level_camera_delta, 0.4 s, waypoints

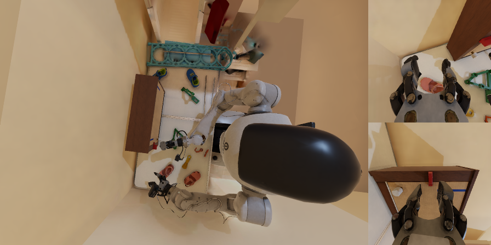R -154 991 -119, -98 0 -19, 0 -100 0, 40. L -205 971 -328, -82 43 39, 43 0 90, 56. Camera 1189, 0 100 4, 100 0 0

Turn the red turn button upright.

R499499498501500501499 L500500500500500500501
